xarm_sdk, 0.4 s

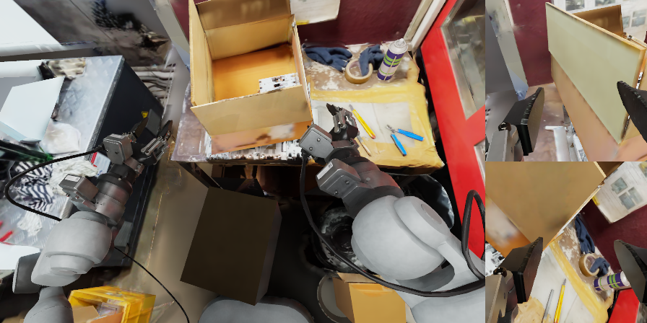R 572 -222 367, 86 21 -46, 50 -56 66, 62. L 558 147 385, 95 -14 -27, -14 -99 0, 60. Camera 280 -175 848, 35 21 -91, 9 -98 -19
right.set_servo_cartesian([572.0, -222.2, 366.9, 125.0, -36.0, 81.4])
right.set_gripper_position(524)
left.set_servo_cartesian([558.3, 147.2, 385.0, 179.6, -74.1, -7.9])
left.set_gripper_position(511)

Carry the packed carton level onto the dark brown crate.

right.set_servo_cartesian([608.4, -265.9, 354.0, 123.5, -20.0, 90.4])
right.set_gripper_position(447)
left.set_servo_cartesian([604.5, 135.7, 410.5, 181.4, -71.0, -5.0])
left.set_gripper_position(448)
